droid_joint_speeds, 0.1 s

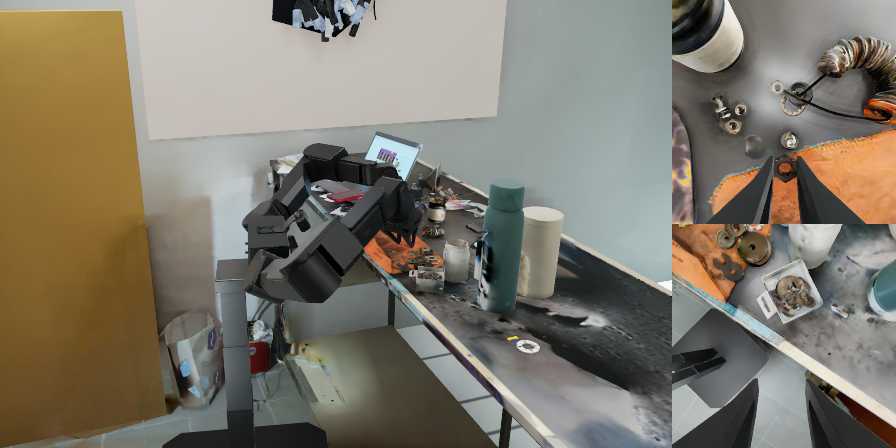R joints -152 64 115 -105 -125 2 89, 451 -277 164, 30 30 -90, 70 -71 0, 36. L joints 124 -48 -107 105 111 48 -69, 593 246 45, 43 -5 -90, -10 -99 0, 17. Torso joints 120. Base. Camera 76 -1732 756, 13 93 -34, 99 -13 0

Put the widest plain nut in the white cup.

[0.00, 0.00, 0.00, 0.00, 0.00, 0.00, 0.00, 0.64, 0.00, 0.30, 0.12, -0.03, 0.15, -0.01, 0.00, 0.90, 0.000, 0.000, 0.000, 0.00]
